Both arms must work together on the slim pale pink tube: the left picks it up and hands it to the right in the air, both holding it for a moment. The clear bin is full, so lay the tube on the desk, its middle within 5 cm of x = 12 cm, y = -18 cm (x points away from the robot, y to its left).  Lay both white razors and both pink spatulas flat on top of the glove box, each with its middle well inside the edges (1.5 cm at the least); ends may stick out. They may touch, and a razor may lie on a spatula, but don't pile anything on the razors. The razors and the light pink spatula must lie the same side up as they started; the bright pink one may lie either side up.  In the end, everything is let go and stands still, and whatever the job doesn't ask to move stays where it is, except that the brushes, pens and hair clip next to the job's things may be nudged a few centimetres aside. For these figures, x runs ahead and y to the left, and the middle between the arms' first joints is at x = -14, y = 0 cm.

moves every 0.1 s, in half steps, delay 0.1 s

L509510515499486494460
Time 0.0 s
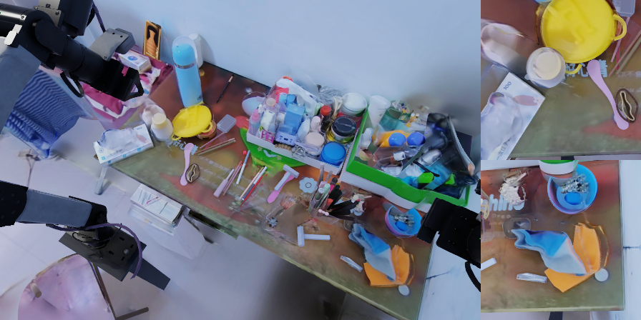C559 R589624288523587543588500453090 L433623373524588540588497453090

L516520531497470490460
L538566533487456490460
L558604531477450490472
L568634526477442490480
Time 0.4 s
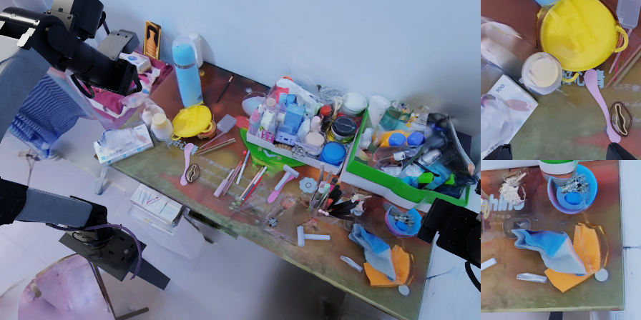C559 R589624288523587543588500453090 L437629375523589540593493464037

L569638532483432489494
L571636523493426489500
L574634516497424488500
L566640476492440494500
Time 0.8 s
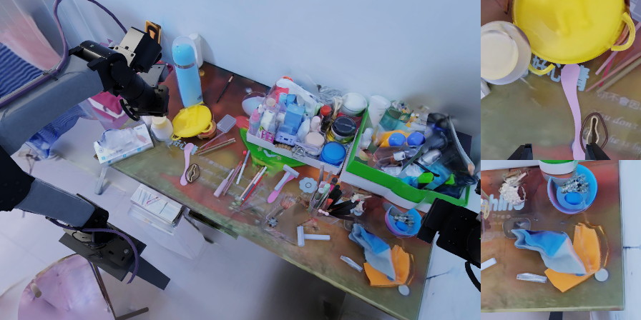C559 R589624288523587543588500453090 L449653375515594531599488490024

L555644444485456503500
L526616442483472509500
L502586453484484513500
L489544481493488509500
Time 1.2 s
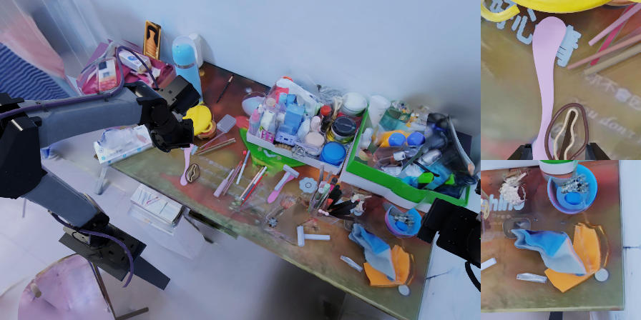C559 R589624288523587543588500453090 L458675365508597523599491507024

L487520494499492507500
L488510498499494507500
L487510497499496507500
L484510495498496509500
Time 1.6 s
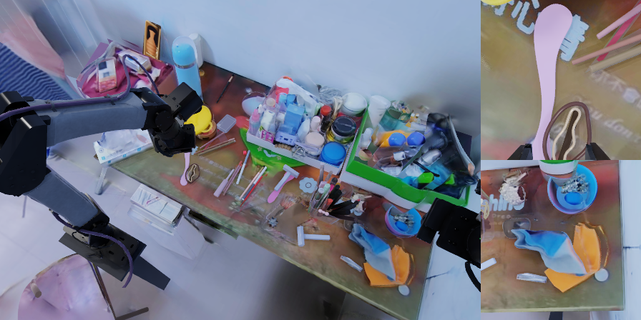C559 R589624288523587543588500453090 L458678364507597523599491510024

L484510495498496509500
L487510494497498508500
L489508494498498506500
L494504495
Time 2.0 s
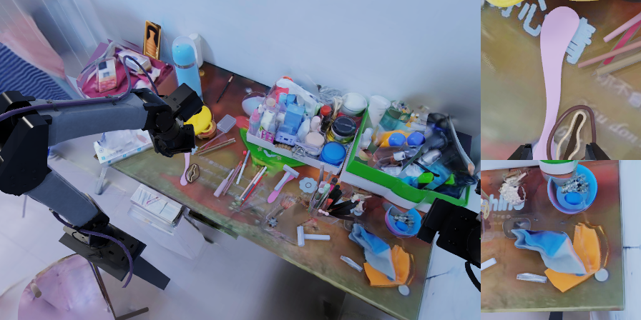C559 R589624288523587543588500453090 L457679365505597523599493512024

L495502496
L497500498
hold
hold
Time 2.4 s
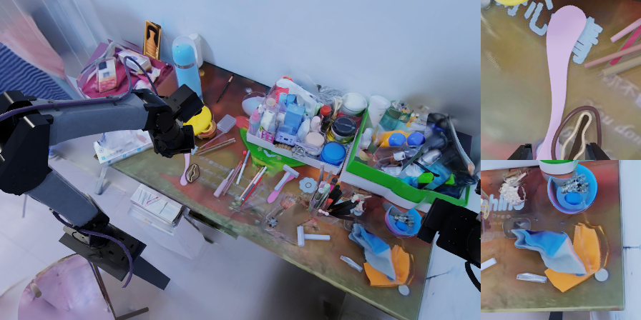C559 R589624288523587543588500453090 L456679364503597523599494513024

hold
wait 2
L511512519508500499500
L519522541517498498500
L518564535513500503500
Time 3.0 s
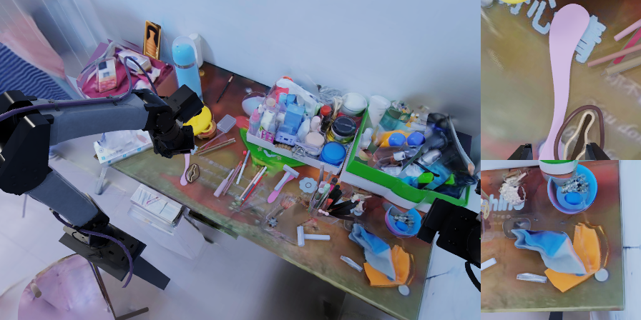C559 R589624288523587543588500453090 L456680365502597523599495513024

L516596528508500506500
L508592512503500505500
L503570505502500501500
L507534511505500497500
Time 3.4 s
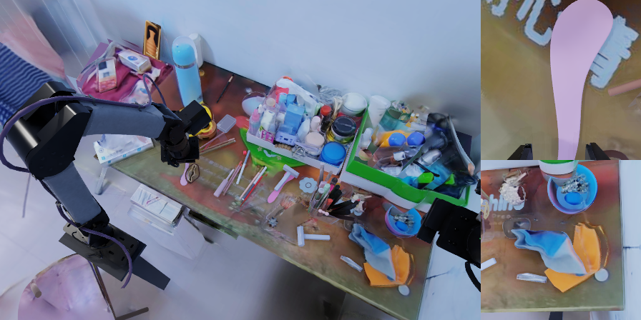C559 R589624288523587543588500453090 L456695365496597522599502512024

L510516513507500495500
L510508513505500497500
L505506509
L504504508
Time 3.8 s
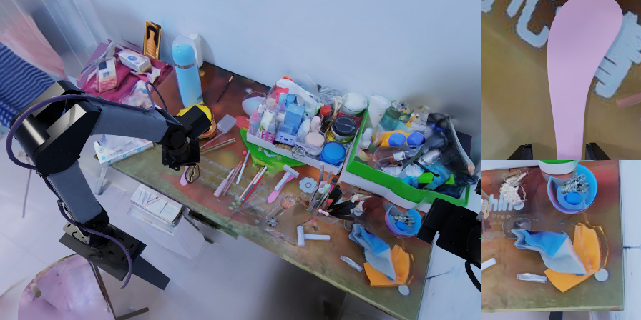C559 R589624288523587543588500453090 L456698366496597523599501512024

L504502508
L504502508
L504502508
L504502508
L502502507
L503502505
L503502505
L502502504
L502502504
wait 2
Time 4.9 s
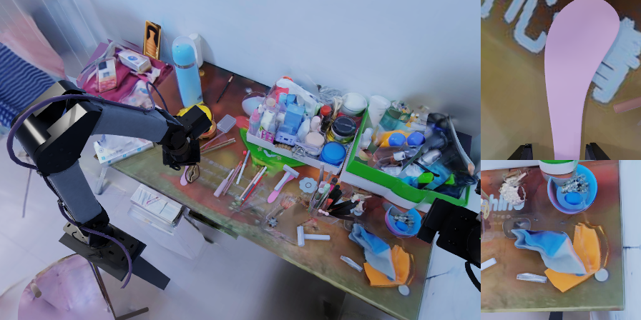C559 R589624288523587543588500453090 L456698366496597524599501512024

hold
L501504498500500500485
L505504497500500500485
L502504494499500502492
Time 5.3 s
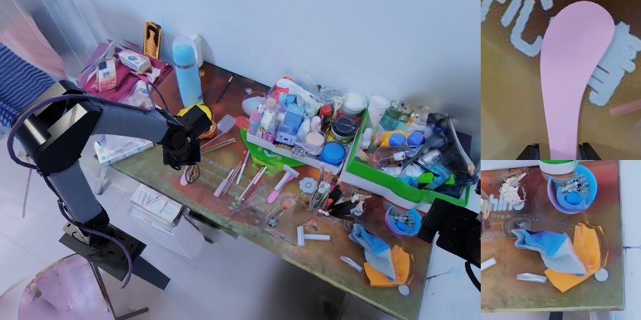C559 R589624288523587543588500453090 L457698367497597525599500512016

L501504493
L499504494
L497504495497498500500
L493500499496506499505
L488496503496516499500
L496476502501522496500
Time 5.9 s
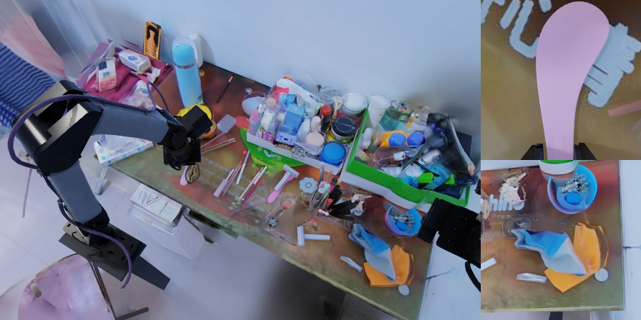C559 R589624288523587543588500453090 L457698367496597525599501512014

L502454501503524492500
L501422480501518496500
L500392462498512496500
L469364424488506506500
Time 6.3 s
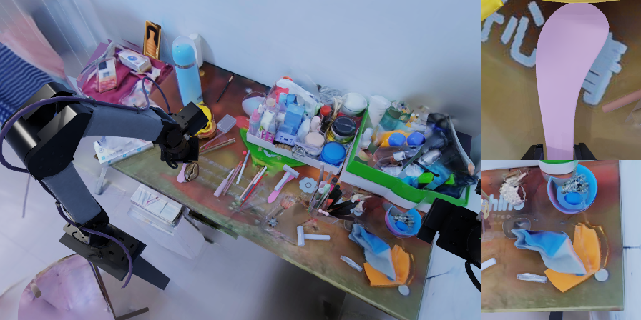C559 R589624288523587543588500453090 L456693367500596527600500503014

L440346393482504513500
L443358427492500501500
L454380468503498487500
L427430521506482487500
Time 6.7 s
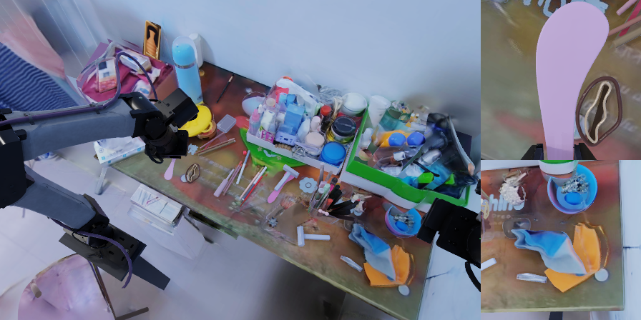C559 R589624288523587543588500453090 L452672359502596528600498500014

L395466557506470489500
L360500573501460496500
L344526570500458497500
L334528564504458498500
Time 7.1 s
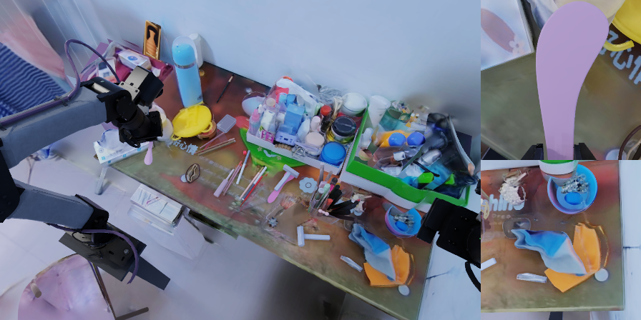C559 R589624288523587543588500453090 L433668369497595530597496523014

L330524566511458499500
L345522556517458498500
L365524548520460498500
L419546515505476497500
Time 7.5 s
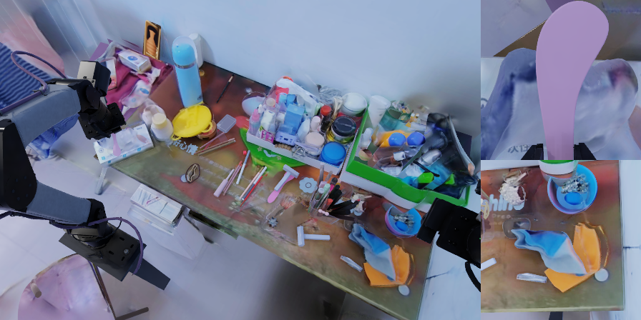C559 R589624288523587543588500453090 L405674377487595529587497550014

L459560490494488495500
L493554479489500494500
L506538479489502494500
L508518486497504495500
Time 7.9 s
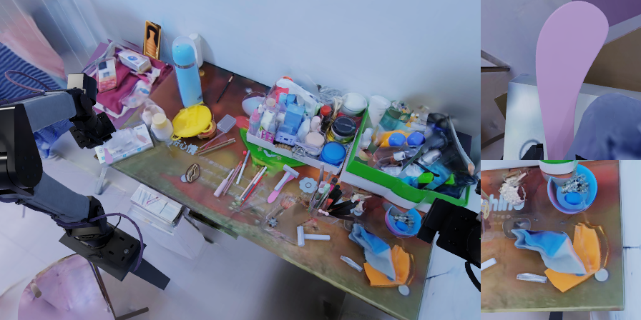C559 R589624288523587543588500453090 L394686375483596521580501561014

L509510489497502495500
L507504491
L507498495
L507494498
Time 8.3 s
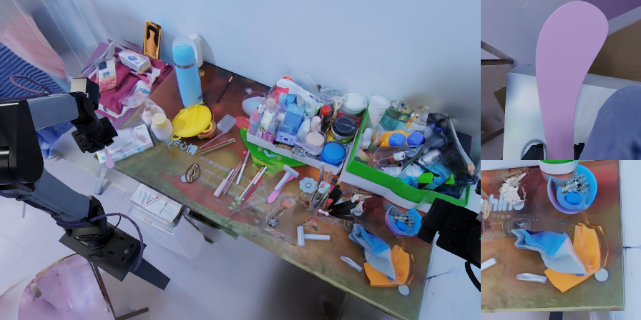C559 R589624288523587543588500453090 L394689373483597518580502560014

L507494498502502494500
L507494498502502494500
L507494498
L504492498
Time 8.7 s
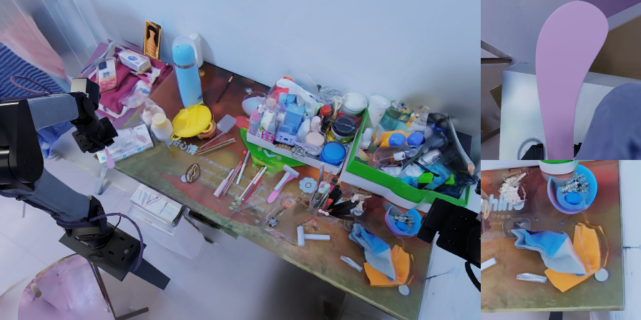C559 R589624288523587543588500453090 L395689373485597518580501560014

L502494497
L501494498
hold
hold
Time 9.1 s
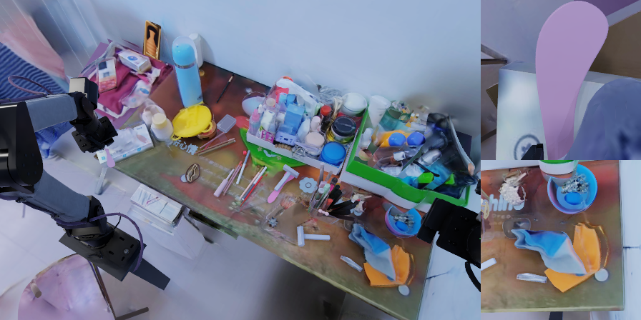C559 R589624288523587543588500453090 L395688373486597520580499560014

hold
hold
L498500499499500502514
L498498499499500502512
L498472509508500503508
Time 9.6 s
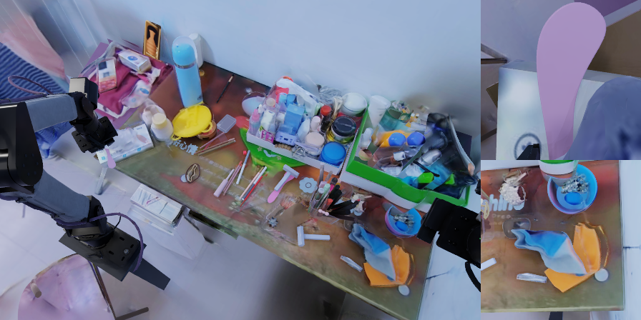C559 R589624288523587543588500453090 L395688373486597520580499560021

L498446519516500502500
L517418514513508503500
L538402507506516502500
L589410494496534499500
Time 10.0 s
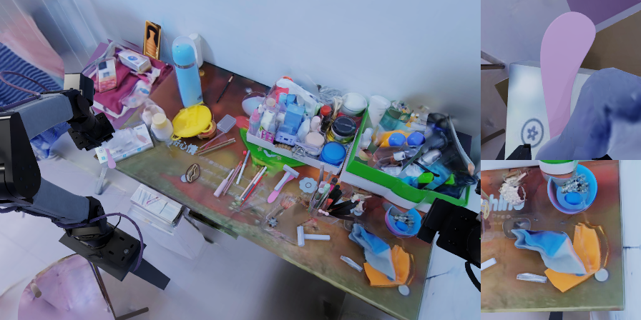C559 R589624288523587543588500453090 L396680374486596525581497559026

L633428481487548497500
L668462485486558499500
L679484500488560498500
L681504507493558499500
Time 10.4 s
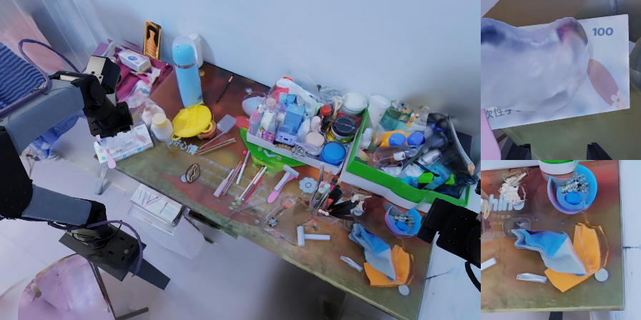C559 R589624288523587543588500453090 L418669374494596526595497532026

L680514508496554499500
L679518500498550499500
L681518498501548498500
L681518491505546497500
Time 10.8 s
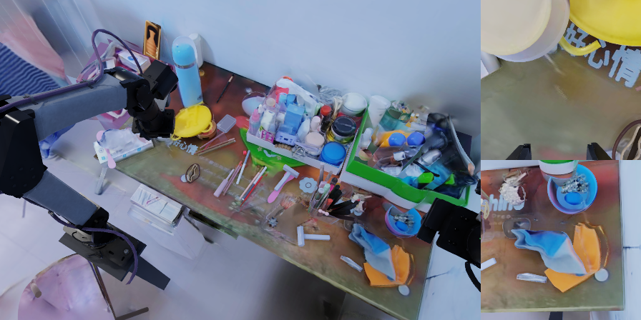C559 R589624288523587543588500453090 L447672372501598521600500497026

L681518485508544496500
L681512478512540494500
L682508477513536493500
L683500469517534488500
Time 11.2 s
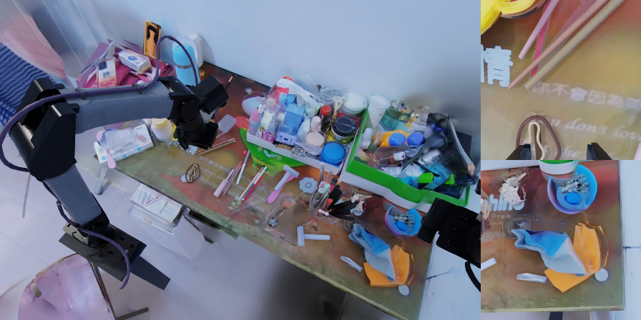C559 R589624288523587543588500453090 L476675367507597521595500469026

L682498464518532487500
L681494450517530482500
L683494441515530481500
L663500433511526483500
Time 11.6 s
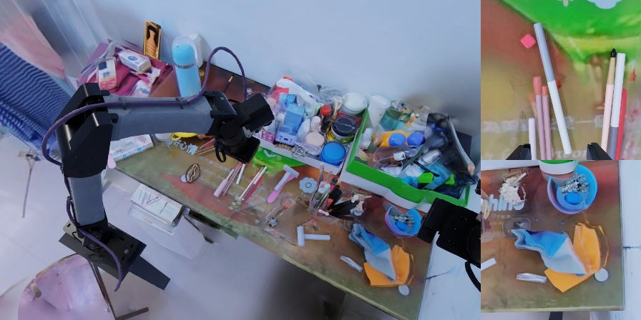C559 R589624288523587543588500453090 L504675358518595524586496449026

L645504427510524485500
L595518445506516492500
L557528466504508498500
L529526490
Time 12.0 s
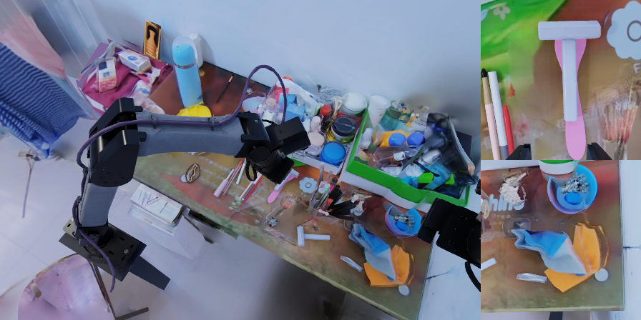C559 R589624288523587543588500453090 L523675346528593523577493436026

L519518505
L519508508504496498500
L519504508505496497500
L519506508504496498500
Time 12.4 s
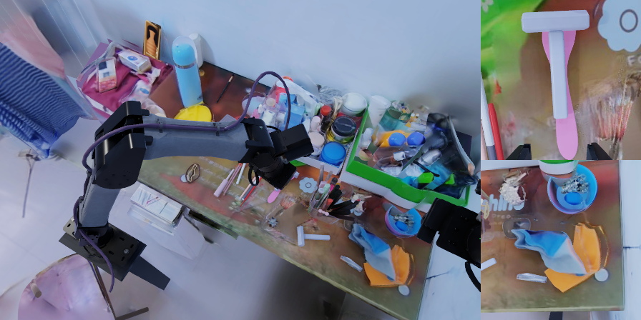C559 R589624288523587543588500453090 L525677344527594522575494435026

L515508507
L513508506
L508504503
L506500502
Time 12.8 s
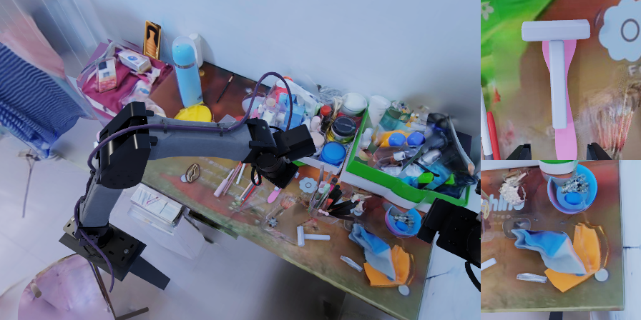C559 R589624288523587543588500453090 L526678345526594524577495436026

L506496502
L504498501
hold
hold
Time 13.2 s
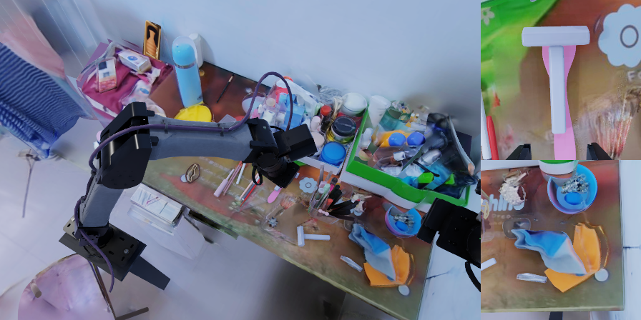C559 R589624288523587543588500453090 L526678345527593525577495436026

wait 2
L513512516507498498500
L528524530514498496500
L540556537514496496500
L545582536512498497500
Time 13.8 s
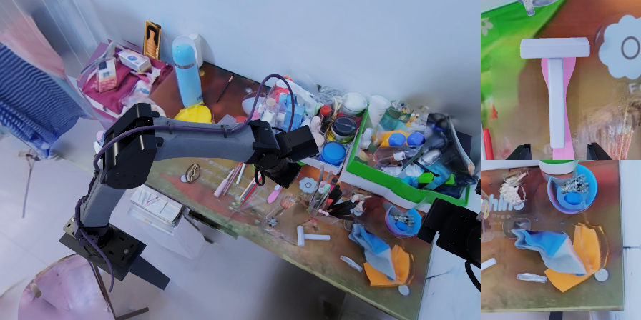C559 R589624288523587543588500453090 L529680347527592528577496437026

L527584524507498501500
L507574513505500504500
L497542508
L492526507
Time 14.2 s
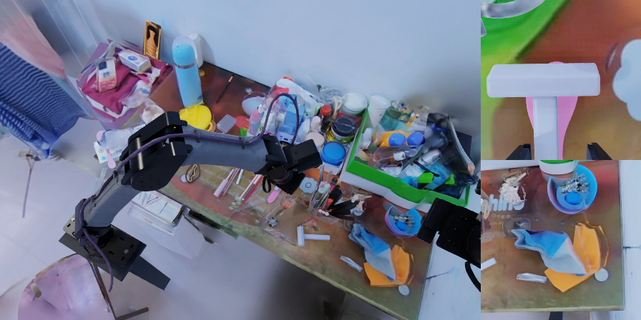C559 R589624288523587543588500453090 L533694350526592530578499438026

L489520504
L488516503
L488514503
L486514502
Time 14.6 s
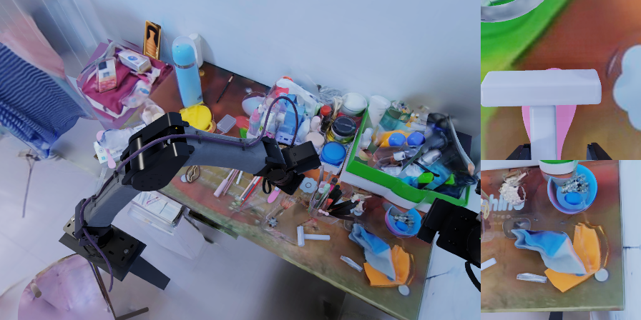C559 R589624288523587543588500453090 L533695350527591531578498438026

L486512502501502506500
L492506501
L496500502
hold
